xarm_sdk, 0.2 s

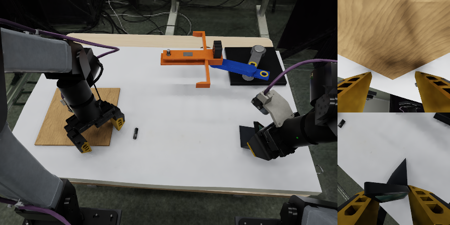R 196 -186 69, 31 39 -87, 63 -77 -12, 48. L 215 204 16, -15 -15 -98, 74 -67 -1, 80. Camera -85 -3 556, 58 6 -81, 6 -100 -3
right.set_servo_cartesian([195.8, -186.4, 69.0, -172.1, -28.8, 35.7])
right.set_gripper_position(434)
left.set_servo_cartesian([215.3, 204.2, 15.8, -179.4, 12.2, 47.7])
left.set_gripper_position(733)

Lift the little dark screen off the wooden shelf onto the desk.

right.set_servo_cartesian([192.8, -186.0, 67.0, -171.5, -28.2, 35.3])
right.set_gripper_position(311)
left.set_servo_cartesian([216.8, 206.8, 14.8, -179.8, 12.3, 47.3])
left.set_gripper_position(735)
